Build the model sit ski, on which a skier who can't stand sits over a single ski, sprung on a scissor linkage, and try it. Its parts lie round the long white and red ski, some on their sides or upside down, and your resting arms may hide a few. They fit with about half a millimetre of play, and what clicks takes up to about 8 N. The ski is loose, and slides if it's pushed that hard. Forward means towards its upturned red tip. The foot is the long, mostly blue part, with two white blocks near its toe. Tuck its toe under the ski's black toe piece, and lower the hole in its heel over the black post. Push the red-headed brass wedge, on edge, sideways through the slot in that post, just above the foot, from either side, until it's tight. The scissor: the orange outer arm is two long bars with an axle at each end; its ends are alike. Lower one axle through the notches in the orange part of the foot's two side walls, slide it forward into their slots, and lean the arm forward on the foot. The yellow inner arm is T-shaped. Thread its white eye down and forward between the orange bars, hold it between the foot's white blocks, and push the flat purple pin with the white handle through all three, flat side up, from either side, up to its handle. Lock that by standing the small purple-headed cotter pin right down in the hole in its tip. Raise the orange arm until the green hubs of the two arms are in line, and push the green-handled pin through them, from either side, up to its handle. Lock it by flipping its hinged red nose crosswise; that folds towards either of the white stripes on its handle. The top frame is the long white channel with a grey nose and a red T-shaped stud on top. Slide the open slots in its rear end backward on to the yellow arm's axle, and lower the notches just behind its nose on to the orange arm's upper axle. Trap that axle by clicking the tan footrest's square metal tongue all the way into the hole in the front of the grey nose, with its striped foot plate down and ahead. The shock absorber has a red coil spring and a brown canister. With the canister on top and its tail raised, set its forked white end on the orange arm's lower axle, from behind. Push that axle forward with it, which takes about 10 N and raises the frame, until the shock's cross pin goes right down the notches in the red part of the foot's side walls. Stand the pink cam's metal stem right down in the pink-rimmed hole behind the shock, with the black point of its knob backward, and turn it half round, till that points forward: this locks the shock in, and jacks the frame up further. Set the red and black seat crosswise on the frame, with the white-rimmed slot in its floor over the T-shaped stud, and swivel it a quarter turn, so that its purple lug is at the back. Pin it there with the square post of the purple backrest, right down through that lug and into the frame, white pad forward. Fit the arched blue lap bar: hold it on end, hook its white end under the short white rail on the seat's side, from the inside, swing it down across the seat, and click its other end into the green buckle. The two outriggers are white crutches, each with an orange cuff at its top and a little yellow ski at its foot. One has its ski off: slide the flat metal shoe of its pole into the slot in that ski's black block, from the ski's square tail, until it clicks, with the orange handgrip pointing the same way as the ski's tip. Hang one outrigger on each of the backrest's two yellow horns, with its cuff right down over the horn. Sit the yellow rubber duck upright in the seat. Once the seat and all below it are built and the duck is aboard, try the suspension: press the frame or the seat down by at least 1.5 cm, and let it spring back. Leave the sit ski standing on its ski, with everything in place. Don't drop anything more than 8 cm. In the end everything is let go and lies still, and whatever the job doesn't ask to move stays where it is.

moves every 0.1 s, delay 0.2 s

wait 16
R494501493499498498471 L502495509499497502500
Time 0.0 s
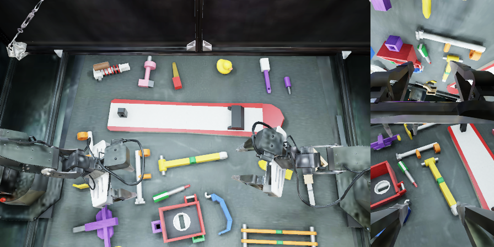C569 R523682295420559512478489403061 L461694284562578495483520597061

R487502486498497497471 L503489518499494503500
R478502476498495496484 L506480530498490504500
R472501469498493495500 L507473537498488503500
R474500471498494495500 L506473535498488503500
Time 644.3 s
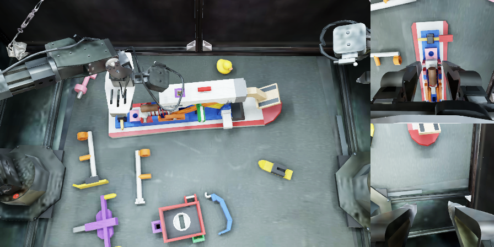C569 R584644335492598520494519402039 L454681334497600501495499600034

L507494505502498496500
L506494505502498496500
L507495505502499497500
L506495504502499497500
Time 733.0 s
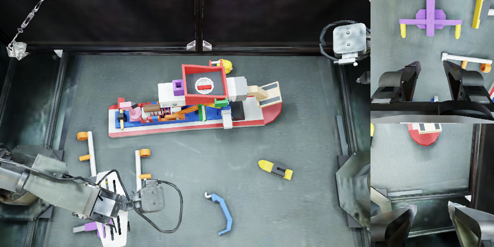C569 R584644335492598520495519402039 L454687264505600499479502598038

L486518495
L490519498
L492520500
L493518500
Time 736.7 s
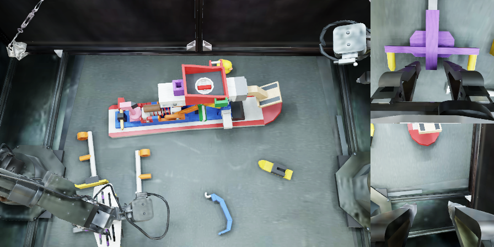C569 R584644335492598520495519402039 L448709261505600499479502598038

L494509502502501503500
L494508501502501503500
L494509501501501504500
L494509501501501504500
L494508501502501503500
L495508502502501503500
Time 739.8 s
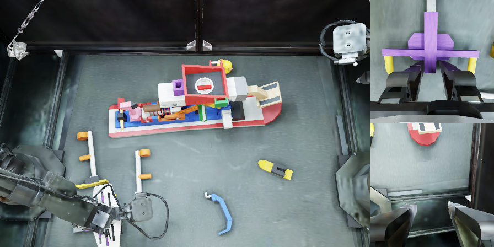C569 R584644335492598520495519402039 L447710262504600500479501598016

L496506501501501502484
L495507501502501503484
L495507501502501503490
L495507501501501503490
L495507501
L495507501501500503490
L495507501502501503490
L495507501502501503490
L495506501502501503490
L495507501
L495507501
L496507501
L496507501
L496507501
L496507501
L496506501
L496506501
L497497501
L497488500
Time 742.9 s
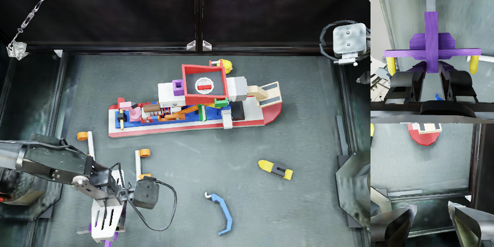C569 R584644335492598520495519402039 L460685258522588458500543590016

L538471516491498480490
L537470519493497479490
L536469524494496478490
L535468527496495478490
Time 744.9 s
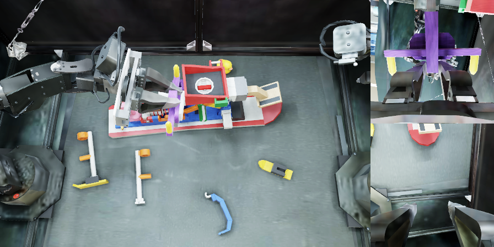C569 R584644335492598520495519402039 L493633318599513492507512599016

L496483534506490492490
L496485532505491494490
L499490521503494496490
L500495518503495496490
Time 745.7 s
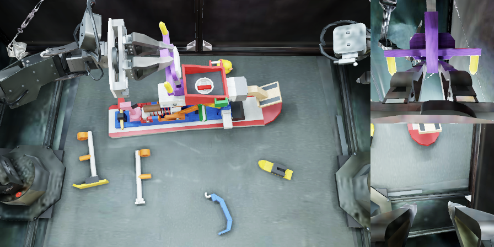C569 R584644335492598520495519402039 L490624334599499510490498599016

L507517505
L506515503
L506516502497500502490
L506516501
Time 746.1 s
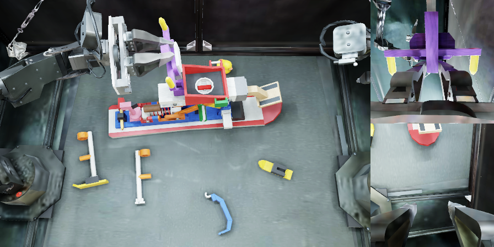C569 R584644335492598520495519402039 L490626336599498512488497599016

L507517501
L507516500
L506514499
L505512499
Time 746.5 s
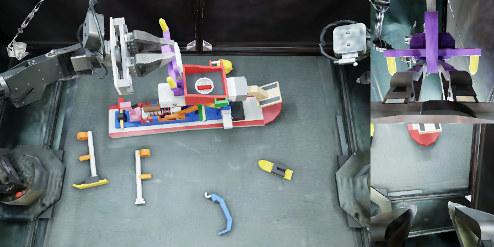C569 R584644335492598520495519402039 L491627337599498513487498599016

L506511498
L505511499
L505511499
L506510498
L505510499
L505510499
L506510498
L505510499
L505510499
L505510499
L505510499
L506510498
L505509498
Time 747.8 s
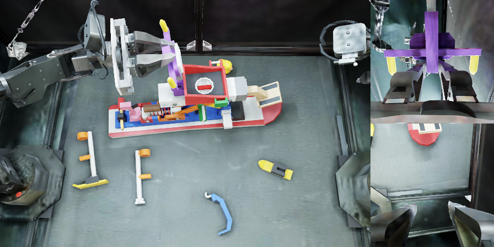C569 R584644335492598520495519402039 L491628337599499513487499599016

L503505499
L502504500
L502504499
L502504499
L502504500
L502504499
L502504499
L502504500
L502504499
L502504499
L502504500
L502503500
L502504499
L502504499
L502504499
L502504500
L502504499
L502504499
L502504499
L502504499
L502504499
L502504499
L502503499
L502504499
L502504499
L502503499
L502504499
L502504500
L502503499
L504504501499500504490
L506505500499501509490
L507503502499501511490
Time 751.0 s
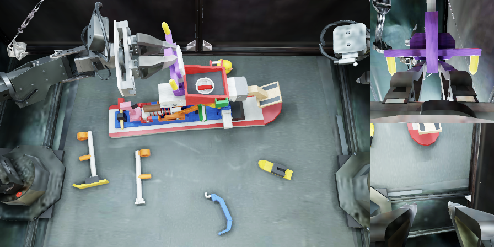C569 R584644335492598520495519402039 L491630336599501512488500599016

L508499503500500511490
L507499502501500507490
L505500502502500503490
L505501502
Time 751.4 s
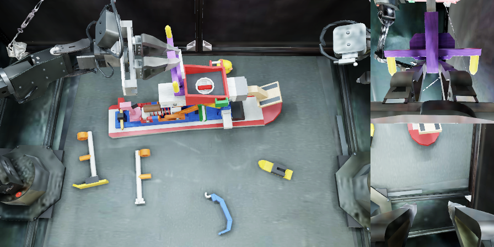C569 R584644335492598520495519402039 L493633336598514511488500599016

L504501502
L503500502
L503500501
L502501501
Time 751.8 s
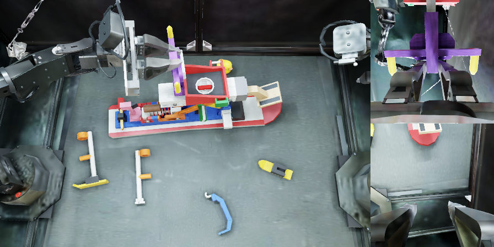C569 R584644335492598520495519402039 L493633337598515512488499599016

L502501501
L502501501
L502500500
L502500500
L502501501
L502501500
L502500501
L502501501
L502500501
L502501500
L502500500
L502501501
L503502500
L504503500499501501490
L503504501
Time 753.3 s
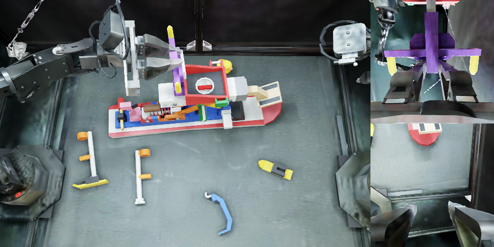C569 R584644335492598520495519402039 L494633337598514512488499599016

L503504501
L503503501
L503503501
L502504500
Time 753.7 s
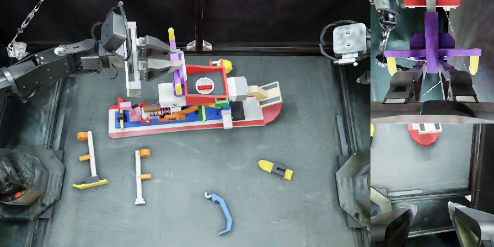C569 R584644335492598520495519402039 L494635337598515511489500599016

L501506501
L501508500
L501508501
L502508500
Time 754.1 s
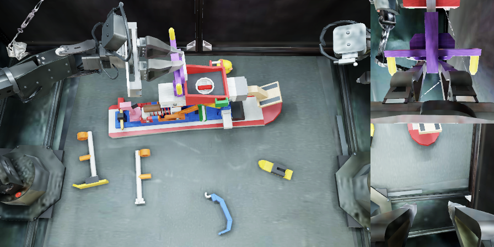C569 R584644335492598520495519402039 L494635337598515511489499599016

L502507500
L501505501
L501503500
L501503500
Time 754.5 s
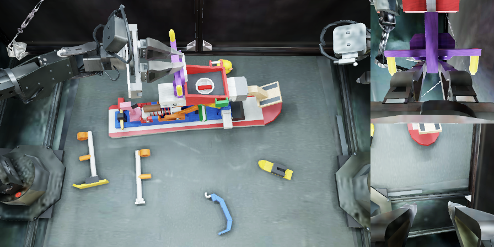C569 R584644335492598520495519402039 L494637337598515511489500599016

L501503500
L501503500
L501503500
L502503501
L502503501
L501502500
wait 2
L501504500
L501506500
L501507499
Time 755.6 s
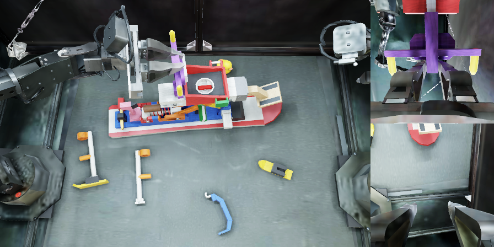C569 R584644335492598520495519402039 L494637337598515511489500599016

L501508499
L501508499
L500508499
L500507499500500501490
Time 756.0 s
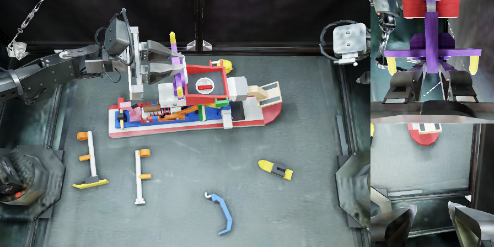C569 R584644335492598520495519402039 L494639337598515511489500599016

L501508498
L501507499
L501509500
L501508500
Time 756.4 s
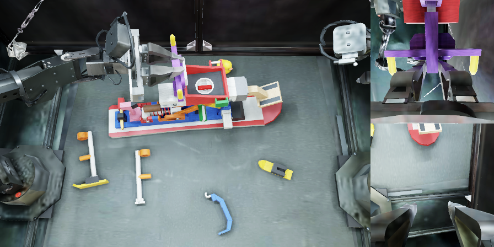C569 R584644335492598520495519402039 L494641337598516511489499599016

L500507499
L500507500
L500507499
L500508499
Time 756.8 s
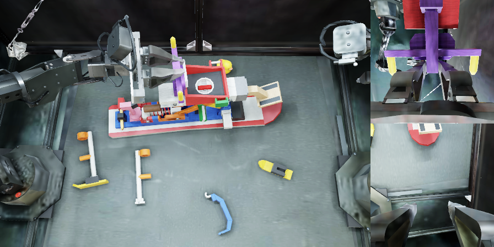C569 R584644335492598520495519402039 L494643337598516511489499599016

L501508500
L501507499
L501507500
L501507499
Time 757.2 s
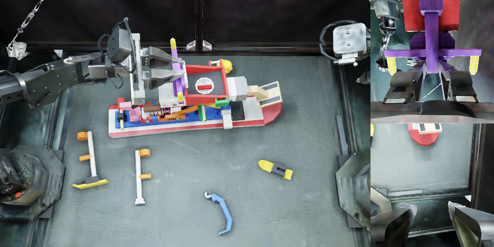C569 R584644335492598520495519402039 L494644337598515511489499599016

L500507500
L500507500
L500507500
L500507499
L500507499
L501507500
L500507499
L500507499
L500506500
L500506500
L500507499
L500503500
L500499500500500500490
L500499500500500500515
L500499500500500500515
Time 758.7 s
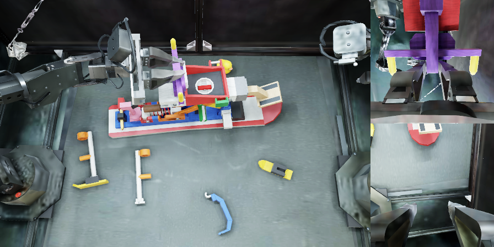C569 R584644335492598520495519402039 L494644336598515511489499599016

L500499500500500500512
hold
hold
hold
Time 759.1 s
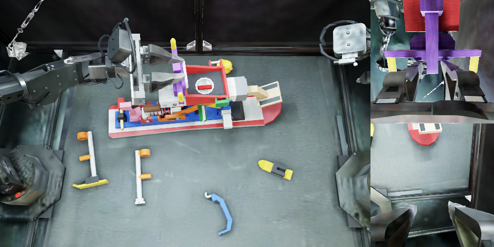C569 R584644335492598520495519402039 L494644336598515511489499599030

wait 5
L495497500
L489496501
L476494499
L463494500
L469495502
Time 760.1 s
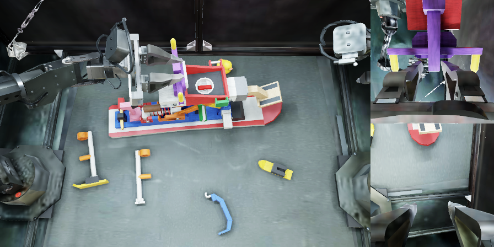C569 R584644335492598520495519402039 L492643335598515510490500600030

L473496496501502500500
L474495488502505501500
L491491483503511501500
L512488480504515501500
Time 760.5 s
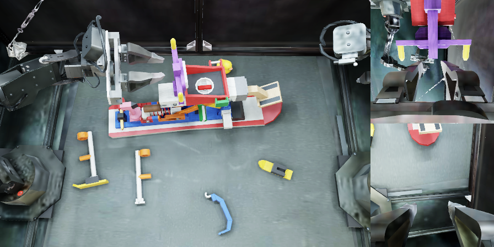C569 R584644335492598520495519402039 L482639333599514507493499600030

L520489483504514501500
L525490480504515502500
L529489477504517502500
L524491482504514502500
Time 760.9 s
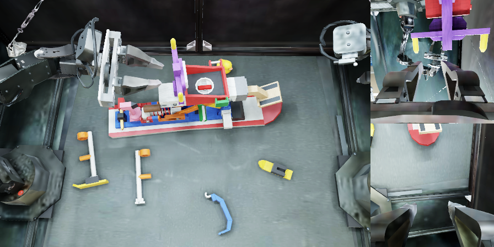C569 R584644335492598520495519402039 L485636327598516492509494599030

L523493480504515502500
L525494477505518503500
L528495471505521505500
L528497469506521506500
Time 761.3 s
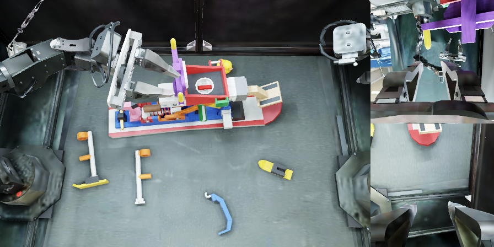C569 R584644335492598520495519402039 L493633319594520474529490595030

L526499468507521507500
L524501469508521507500
L521505470508520508500
L519507472509519509500
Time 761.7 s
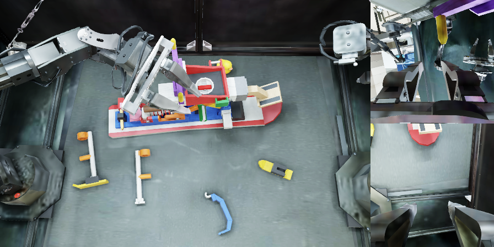C569 R584644335492598520495519402039 L502633307582530452553487583030

L518510473510518510500
L517511474510518510500
L515513475511517511500
L514515476512516511500
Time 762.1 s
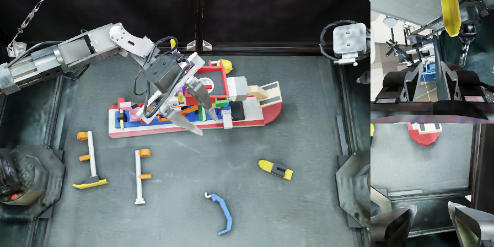C569 R584644335492598520495519402039 L507637297565546439573487567030

L513516479513514512500
L512517481513513512500
L512520483515511512500
L511521485516510512500
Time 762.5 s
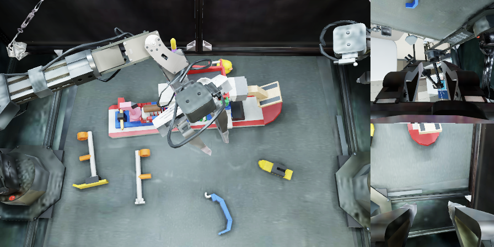C569 R584644335492598520495519402039 L511644290545564437585491551030

L512523486517508512500
L512524488518507512500
L513527490519504511500
L512529490519503511500
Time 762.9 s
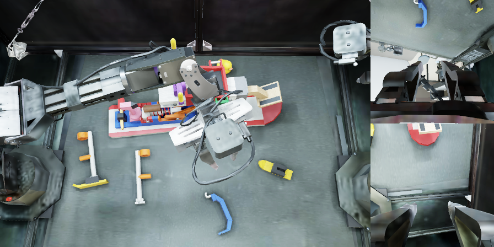C569 R584644335492598520495519402039 L515653285526582449591496540030

L512531491518501508500
L512533493516500506500
L512534494515500505500
L509534497510500502500
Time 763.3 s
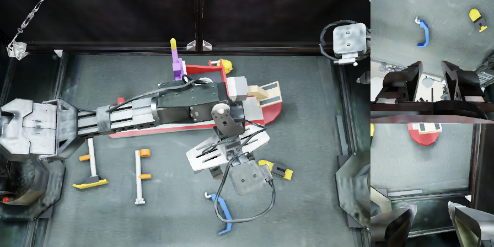C569 R584644335492598520495519402039 L518666282513594468593500538030

L505534499505500500500
L502534501
L500527502
L499521501
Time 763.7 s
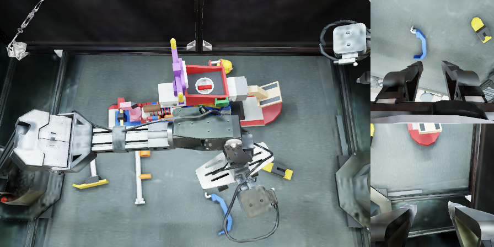C569 R584644335492598520495519402039 L520680280510597476592500538030

L498516501
L498513501501500499500
L498510501
L498505500
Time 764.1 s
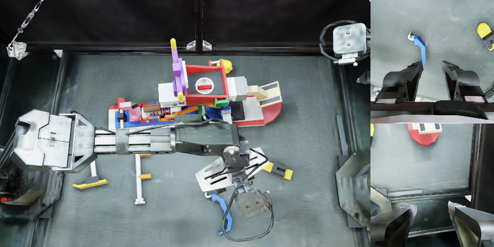C569 R584644335492598520495519402039 L520688281510597477592500539030

L498504500
L499502500
L499500500
L498501500
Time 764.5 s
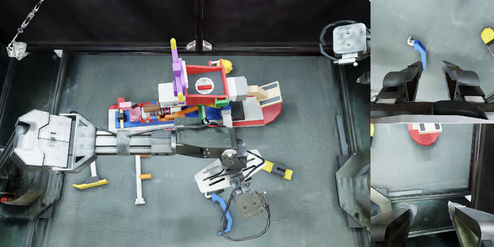C569 R584644335492598520495519402039 L519692281509597477592500539030

L499498500
L499495500
L500492500
L500491500
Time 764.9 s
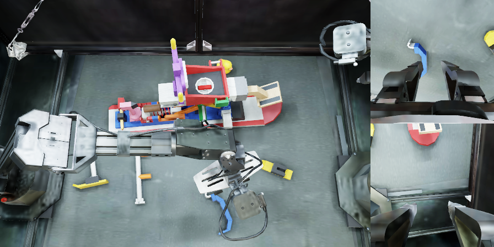C569 R584644335492598520495519402039 L519695281509597477592501539030

L501490500
L501490500500501497500
L501490499500501497500
L501490500
L501489499
L501489500
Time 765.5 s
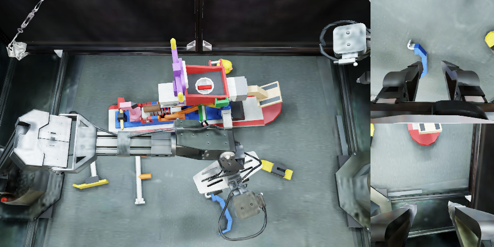C569 R584644335492598520495519402039 L518695281509597477592500539030

L501489500
L501489500
L501490499
L500494500
L500497499
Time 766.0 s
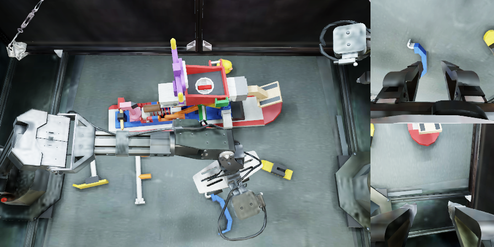C569 R584644335492598520495519402039 L519693281511597477592499539030

L500497500
L500498500
L500498499
L500498499
L500497500
L501497500
L500497500
L501497500
L500498499
L501497499
L500497500
L499506493
L497516486
L496522479
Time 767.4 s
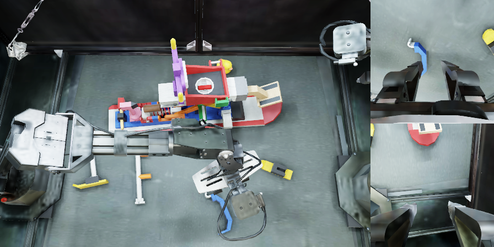C569 R584644335492598520495519402039 L518694281511597477592498539030

L496522477
L497515484
L499516491
L500517495
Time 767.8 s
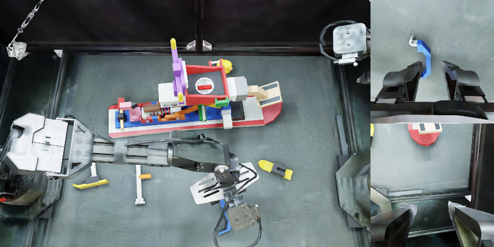C569 R584644335492598520495519402039 L517700274512597477593498537030

L501520496
L500519497
L499520497
L498520496
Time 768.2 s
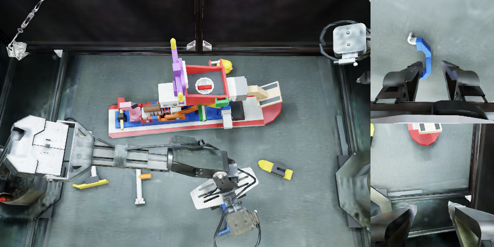C569 R584644335492598520495519402039 L518703273514596477592496538030

L498520497
L497520496500500503500
L498520496
L498520496
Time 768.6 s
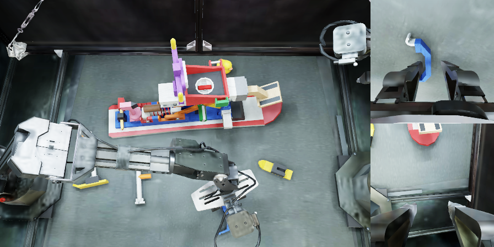C569 R584644335492598520495519402039 L519706273513596477592496538030

L497517497
L497513499
L497511499
L497511499
